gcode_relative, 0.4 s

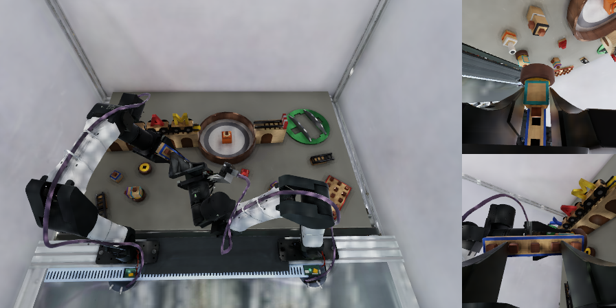R 197 101 282, 97 20 15, 21 -31 -93, 78. L 253 152 213, 9 -46 -88, 83 -45 33, 32. Camera -184 -23 902, 54 -2 -84, -2 -100 2

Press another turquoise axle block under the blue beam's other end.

T1 G91 G1 X0.0 Y0.0 Z0.0 A0.0 B0.0 C0.0 S36.9
T2 G91 G1 X-3.1 Y-5.2 Z0.3 A0.4 B-0.1 C-1.2 S17.6
